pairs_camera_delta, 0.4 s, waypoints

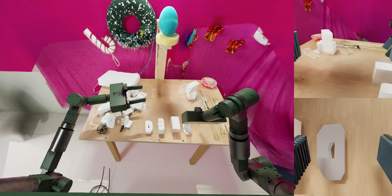R 229 117 633, 0 31 95, 100 1 0, 60. L -29 -24 634, 98 -15 13, 20 71 -68, 86. Base. Head 0 46. Camera 608, 0 -70 -72

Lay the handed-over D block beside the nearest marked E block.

R: position x=+70 y=-2 z=-30 rotation rx=-0.5 ry=+0.4 rz=+0.1 grip=+1 | L: position x=+0 y=+0 z=+0 rotation rx=+0.0 ry=+0.0 rz=+0.1 grip=-1 | head pan=+0.0 tilt=-0.1
